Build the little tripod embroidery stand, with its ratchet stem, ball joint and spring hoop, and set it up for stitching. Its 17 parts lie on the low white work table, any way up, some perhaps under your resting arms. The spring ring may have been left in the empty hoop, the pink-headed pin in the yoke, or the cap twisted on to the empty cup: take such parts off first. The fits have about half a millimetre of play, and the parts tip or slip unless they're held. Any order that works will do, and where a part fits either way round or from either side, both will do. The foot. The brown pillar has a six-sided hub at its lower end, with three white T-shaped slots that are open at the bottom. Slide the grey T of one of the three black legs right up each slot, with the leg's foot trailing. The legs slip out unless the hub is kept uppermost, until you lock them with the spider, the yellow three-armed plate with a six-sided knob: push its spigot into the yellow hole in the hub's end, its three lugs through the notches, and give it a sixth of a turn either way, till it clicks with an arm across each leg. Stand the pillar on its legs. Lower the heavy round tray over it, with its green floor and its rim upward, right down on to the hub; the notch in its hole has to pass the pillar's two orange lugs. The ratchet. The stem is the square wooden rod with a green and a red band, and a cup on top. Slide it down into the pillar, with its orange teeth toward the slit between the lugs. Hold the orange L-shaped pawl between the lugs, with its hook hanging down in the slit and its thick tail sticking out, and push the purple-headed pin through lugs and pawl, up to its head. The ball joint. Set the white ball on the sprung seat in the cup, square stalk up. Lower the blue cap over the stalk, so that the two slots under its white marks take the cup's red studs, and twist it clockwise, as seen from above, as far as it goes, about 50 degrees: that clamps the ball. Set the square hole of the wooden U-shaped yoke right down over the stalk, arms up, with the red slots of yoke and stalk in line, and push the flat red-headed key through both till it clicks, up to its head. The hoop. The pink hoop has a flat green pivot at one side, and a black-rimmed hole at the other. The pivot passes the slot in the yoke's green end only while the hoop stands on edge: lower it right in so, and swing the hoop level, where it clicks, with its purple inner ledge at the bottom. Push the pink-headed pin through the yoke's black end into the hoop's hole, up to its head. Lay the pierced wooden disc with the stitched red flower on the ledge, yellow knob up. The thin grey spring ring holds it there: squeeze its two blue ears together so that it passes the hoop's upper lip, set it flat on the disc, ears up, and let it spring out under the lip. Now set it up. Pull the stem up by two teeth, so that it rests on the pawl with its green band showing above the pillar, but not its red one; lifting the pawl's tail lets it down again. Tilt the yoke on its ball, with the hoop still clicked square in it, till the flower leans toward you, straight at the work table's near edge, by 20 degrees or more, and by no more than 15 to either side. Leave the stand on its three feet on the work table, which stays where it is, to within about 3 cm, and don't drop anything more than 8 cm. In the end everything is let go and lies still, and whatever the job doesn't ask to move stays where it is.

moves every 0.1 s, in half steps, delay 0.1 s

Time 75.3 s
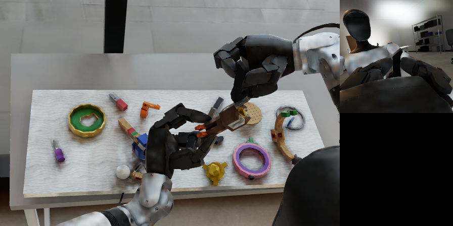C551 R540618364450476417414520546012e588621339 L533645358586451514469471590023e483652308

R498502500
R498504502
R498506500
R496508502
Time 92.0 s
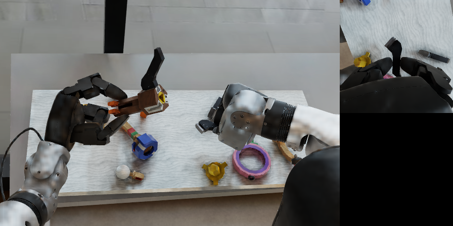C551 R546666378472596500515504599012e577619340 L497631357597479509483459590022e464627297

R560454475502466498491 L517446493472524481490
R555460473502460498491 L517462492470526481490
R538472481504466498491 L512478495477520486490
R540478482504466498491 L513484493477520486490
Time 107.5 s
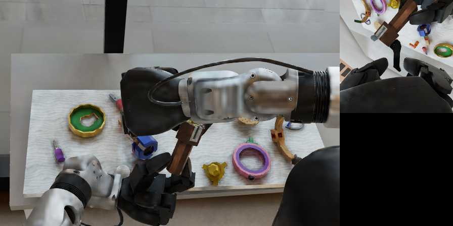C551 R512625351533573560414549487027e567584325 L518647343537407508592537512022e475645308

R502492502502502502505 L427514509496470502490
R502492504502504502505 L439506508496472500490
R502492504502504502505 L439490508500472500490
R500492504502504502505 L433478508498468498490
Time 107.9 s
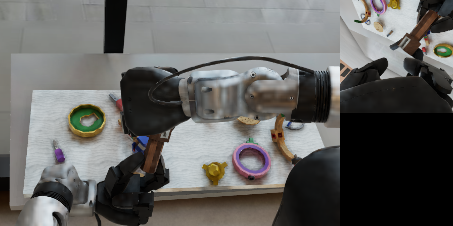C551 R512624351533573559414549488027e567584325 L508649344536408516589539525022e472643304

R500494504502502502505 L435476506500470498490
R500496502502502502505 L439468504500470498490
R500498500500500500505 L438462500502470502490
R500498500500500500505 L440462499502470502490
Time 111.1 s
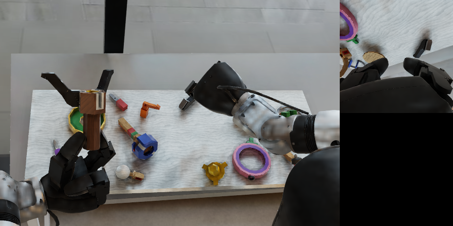C551 R543664389524588541412502548026e582618340 L486637344529408526575539554022e466638293

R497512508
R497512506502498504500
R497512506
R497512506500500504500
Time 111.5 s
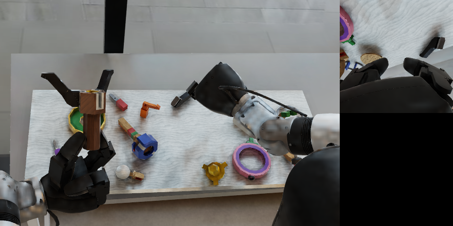C551 R544667391524588541413501549026e582620340 L486637344529408526575539554022e466638293

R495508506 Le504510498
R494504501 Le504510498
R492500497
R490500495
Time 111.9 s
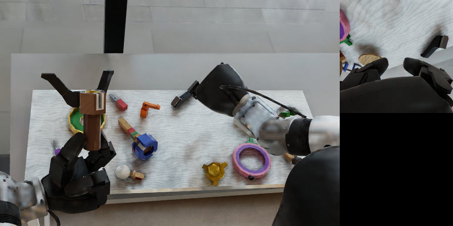C551 R544667392524588541413500550026e582621340 L486637344529408526575539554022e467639293

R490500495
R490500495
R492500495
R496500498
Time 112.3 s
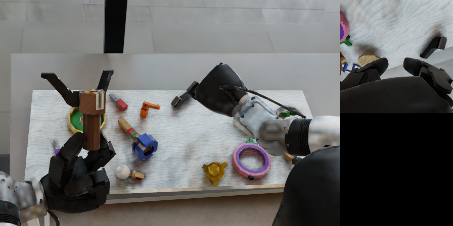C551 R543668392523588541413500549026e582621340 L486637344529408526575539554022e467639293

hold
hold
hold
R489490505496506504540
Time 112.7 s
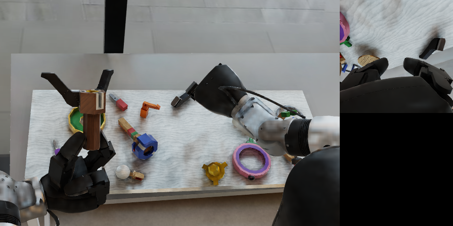C551 R543668392523588541413500549026e581621340 L486637344529408525575539554022e467639293

R481480508491512509540
R473488514487520513540
R472498518485522515540
R476506520487520513540
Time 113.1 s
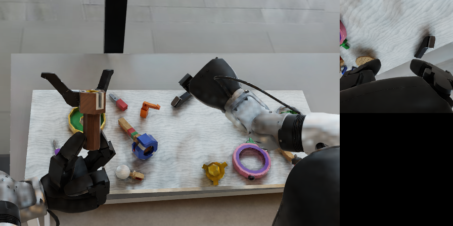C551 R537666393520592534417498555061e577622340 L486637344529408525575539554022e467639293

R495504516491516507532
R501508510493510505523
R501514508496508504515
R497518506496506502510
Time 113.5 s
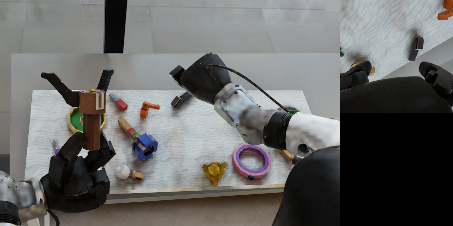C551 R535668394517595527421497561085e573624339 L486637344529408525575539554022e467639293

R499514508498506502508
R501514508498506502506
R499514506498506502506
R501510506498504500505
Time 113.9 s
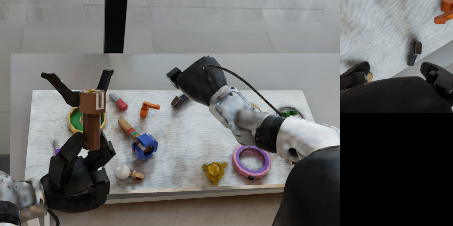C551 R534671395516595525422497563088e570627339 L486637344529408525575539554022e467639293

R506504505500504500505
R506502503500502498505
R504504500500502498505
R506502503500502498505
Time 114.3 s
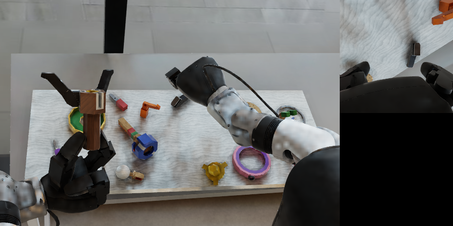C551 R534671395516596525423496563089e569628338 L486637344529408525575539554022e467639293

R506502503500502498505
R506502501
R504502500
hold
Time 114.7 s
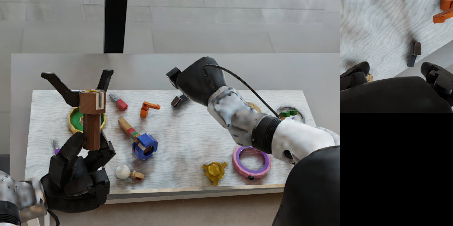C551 R534671396517595525423497564089e569628338 L486637344529408525575539554022e467639293

hold
hold
Re512526497
Re519552490
R497490506e515546489
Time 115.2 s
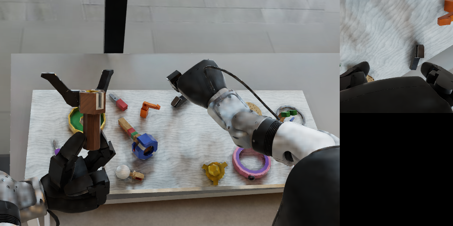C551 R535674394517596521424499565089e570630338 L486637344529408526575539554022e467639293

R499478512506500501500
R504494504
R509518493492502499500
R511520493492502499500
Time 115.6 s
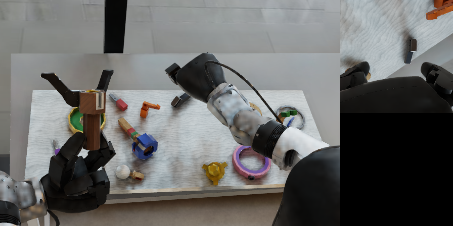C551 R534670396516595526423495564089e571634337 L486637344529408526575539554022e467639293

R507514495
R504508496
R502504498
hold
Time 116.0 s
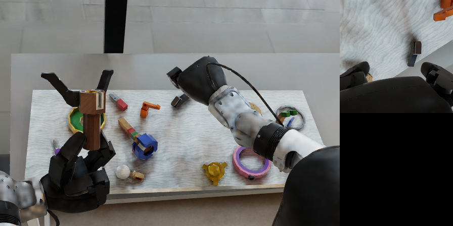C551 R534671396516596524423497564089e571635337 L486637344529408526575539554022e467639293

hold
hold
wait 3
R500510500
R500520500
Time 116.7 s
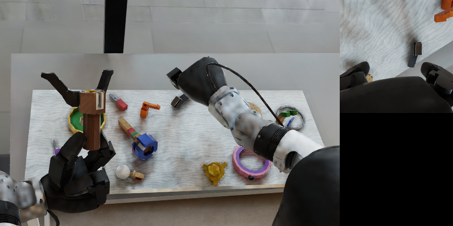C551 R534672396516596523423497564089e571635336 L486637344529408526575539554022e467639293

R500524502
R502522502
R504518502
R504514502
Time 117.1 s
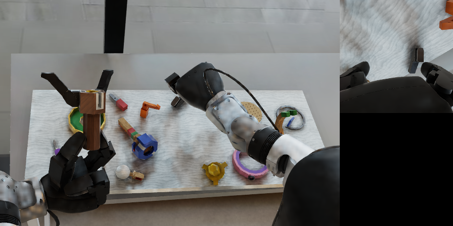C551 R534676396516596523423497564089e568637335 L486637344529408526575539554022e467639293

R502510502
R500508500
R505504494500500500496
R507502489
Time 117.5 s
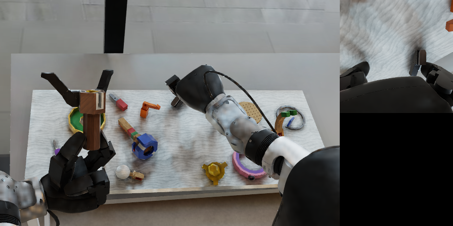C551 R535677396516596523424497565089e568637335 L486637344529408526575539554022e467639293

R506498482502498500491
R502498478502498498492
R502498478500498500487
R502496480500498500490
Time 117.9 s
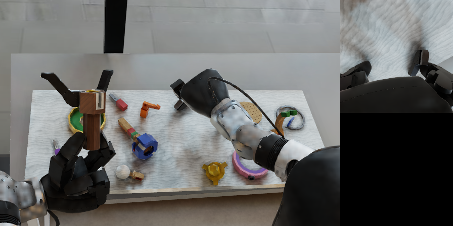C551 R537677393517596524424497565081e574639335 L486637344529408526575539554022e467639293

R506498480500498500487
R506498480500498500490
R506500480500498500487
R506498482502498500490
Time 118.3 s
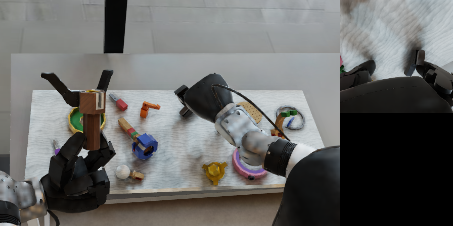C551 R539677390517596523424498564068e579639335 L486637344529408526575539554022e467639293

R506498482502498500487
R506498480500500500491
R506500480500500500487
R508500481500500500490
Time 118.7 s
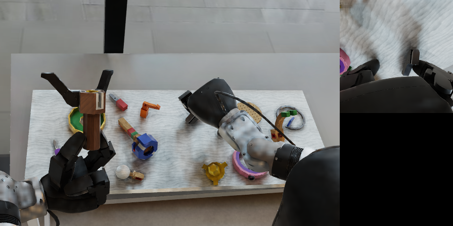C551 R541677387517596523424498565054e582640335 L486637344529408526575539554022e467639293

R501486492500498502494
R494472501
R493462505
R494456503
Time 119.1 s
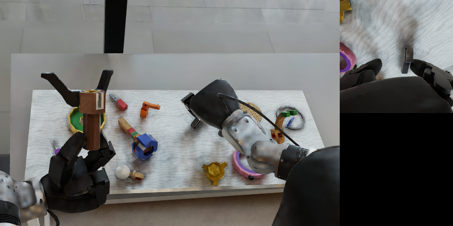C551 R541674386518596524423498564049e584638335 L486637344529408526575539554022e467639293

R496456500
R494454499
R496468500
R496482500
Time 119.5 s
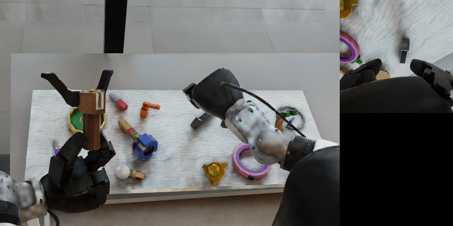C551 R541668386518596524423499563049e586635337 L486637344529408526575539554022e467639293

R498490502
R498492502
R498492502
R498492502
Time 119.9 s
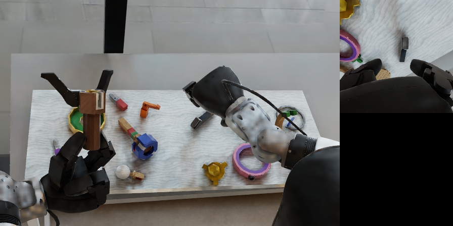C551 R541667386517596523423498564049e586635337 L486637344529408526575539554022e467639293

R498494502
hold
hold
hold
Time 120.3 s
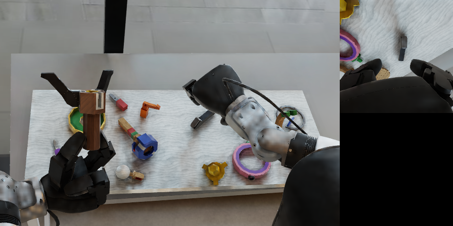C551 R540666386516596523423498564049e586634337 L486637344529408526575539554022e467639293

R500494502493502505476
R497488506485504511476
R497494510476506518482
R499502514472506522492
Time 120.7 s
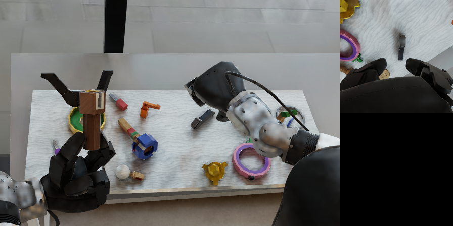C551 R540665388512598516425498566028e585633337 L486637344529408526575539554022e467639293

R499512516470506523500
R498516518470506521500
R499514512481504514500
R499514506489502507500
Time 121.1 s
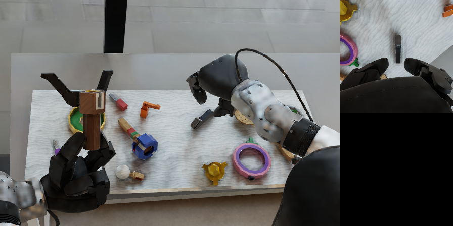C551 R540667391500600500428500569026e583633338 L486637344529408526575539554022e467639293

R498516500
R498518500
R500520500498500502500
R500524498
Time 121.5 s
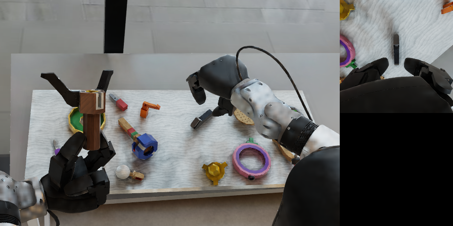C551 R540669391499600499428500569026e582633338 L486637344529408526575539554022e467639293

R500522498
R500516498
R500510496
R498508496
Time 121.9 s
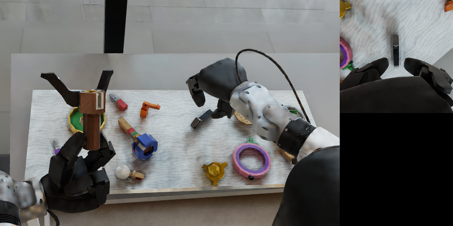C551 R540670391498600499428499570026e581634337 L486637344529408526575539554022e467639293

R498508496
R500508496
R500506496
R498504496
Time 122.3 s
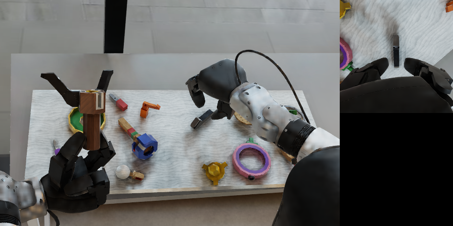C551 R540671391498600498428500569026e581634337 L486637344529408526575539554022e467639293

hold
hold
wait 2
R500512500
R500526500
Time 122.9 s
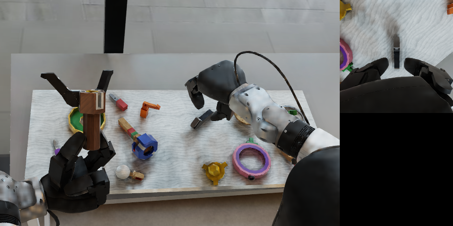C551 R540672391498600498428500569026e581635337 L486637344529408526575539554022e467639293

R502530502498500500500
R502524502
R502518502
R500514500
